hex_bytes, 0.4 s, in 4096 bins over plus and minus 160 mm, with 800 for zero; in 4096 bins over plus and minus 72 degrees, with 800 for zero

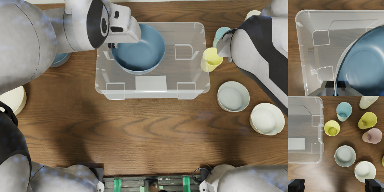R 287 569 300, 1 100 -1, 100 -1 2, 78. L -90 660 390, 20 98 -2, 97 -20 -11, 4. Camera 891, 1 95 32, 100 -1 0

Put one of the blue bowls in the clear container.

8008008008008008000008FFBBA94680282275BFFF
